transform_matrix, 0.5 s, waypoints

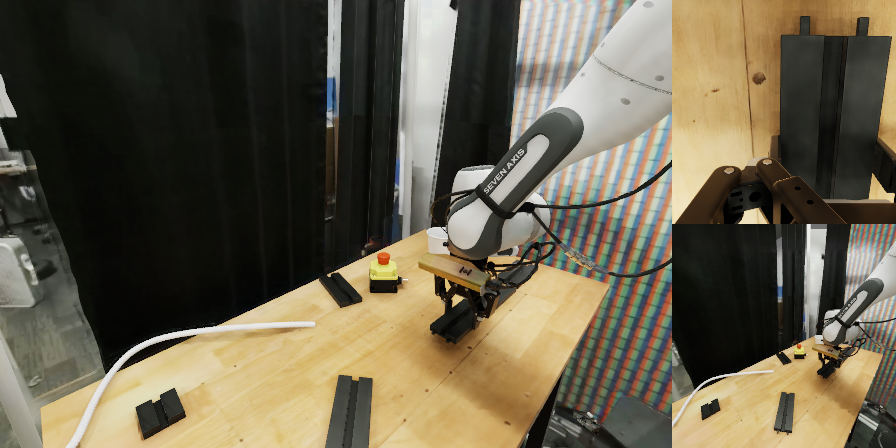R 479 -71 25, -1 -2 -100, 99 12 -1, 64. Camera 115 505 497, 78 -51 -35, -56 -83 -2
matrix: -0.118 0.993 -0.012 0.479 0.993 0.118 -0.018 -0.071 -0.016 -0.014 -1.000 0.025; gripper: 0.064

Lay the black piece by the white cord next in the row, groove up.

matrix: -0.135 0.991 -0.003 0.485 0.991 0.135 0.002 -0.073 0.003 -0.003 -1.000 0.013; gripper: 0.024
